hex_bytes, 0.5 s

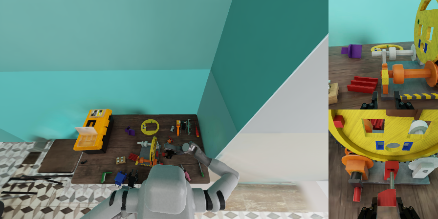R -5 1099 394, -71 71 7, 10 0 99, 31. L -259 1114 262, 13 0 99, 99 0 -13, 27. Camera 1192, -1 77 64, 100 1 0

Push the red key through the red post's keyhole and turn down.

82E80182F800800800FFF8008008008008008009AC
